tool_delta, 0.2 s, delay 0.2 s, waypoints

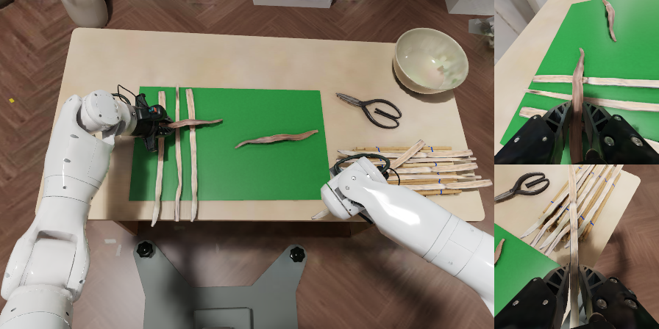R 327 807 235, 36 91 23, 55 -1 -84, 14. L -142 858 434, 52 79 32, 27 21 -94, 16. Camera 890, 8 93 36, 100 -8 0

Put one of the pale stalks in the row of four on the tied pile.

R609519555474500557486 L500501500499500501484
